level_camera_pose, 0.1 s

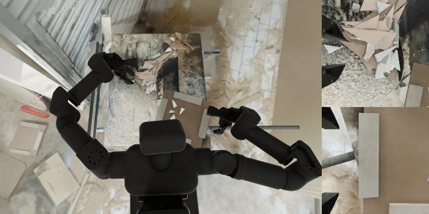R 318 1126 261, -17 98 5, 28 0 96, 108. L -192 1093 531, 35 94 -2, -5 -1 -100, 48. Camera 1164, -1 95 30, 100 1 0
R580782315483598505528500596108 L452773383535594498495499400048

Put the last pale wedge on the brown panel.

L450775384535594498496499400047
